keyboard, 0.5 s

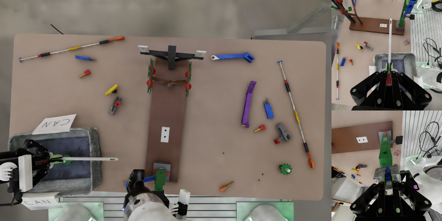R -109 623 -195, -32 95 3, -10 0 -100, 20. L -335 655 -128, 55 84 -1, 0 -1 -100, 9. Camera 852, -2 100 2, 100 2 0

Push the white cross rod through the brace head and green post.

R> x20 L> d8 r21 s35 i1 e5 j2 x9
